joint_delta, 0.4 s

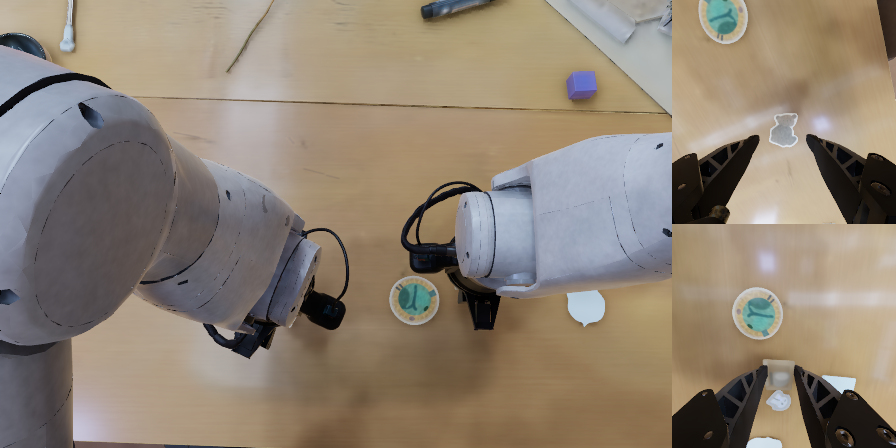R joints -148 72 107 -123 82 24 2, 275 -165 35, 0 0 -100, 100 0 0, 31. L joints 139 102 -111 -124 -89 9 -6, 243 73 52, -3 1 -100, -92 40 3, 59. Camera 149 0 858, 23 0 -97, 0 -100 0

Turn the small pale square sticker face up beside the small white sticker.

R476502495514495495489489 L543474498510524533518501
